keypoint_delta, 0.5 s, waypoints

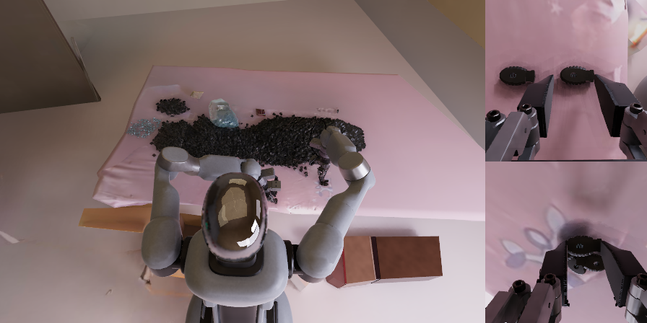R 427 1248 733, 7 98 -18, 61 10 78, 29. L 163 1250 613, 46 88 -6, -4 -5 -100, 37. Camera 1273, 0 83 56, 100 0 0

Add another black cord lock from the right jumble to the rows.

R499460504503500505496499496 L490477500499500505499500496
